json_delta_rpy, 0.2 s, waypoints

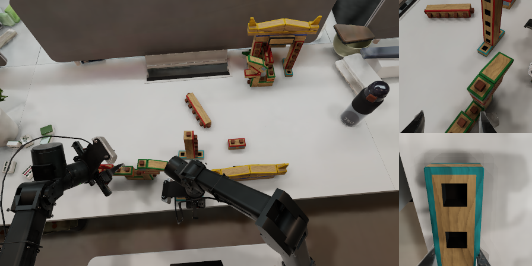R 249 -15 27, 0 1 -100, 100 -8 0, 31. L 324 209 217, 53 -56 -63, -81 -55 -18, 43. Camera 39 -28 903, 46 -1 -89, -7 -100 -2

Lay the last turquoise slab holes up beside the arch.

{"right": {"position": {"x": -2.1, "y": -1.9, "z": -4.0}, "rotation": {"roll": -0.3, "pitch": 0.3, "yaw": 0.1}, "grip": 0.22}, "left": {"position": {"x": 0.5, "y": 0.9, "z": -0.6}, "rotation": {"roll": 0.2, "pitch": 0.7, "yaw": 0.4}, "grip": 0.51}}
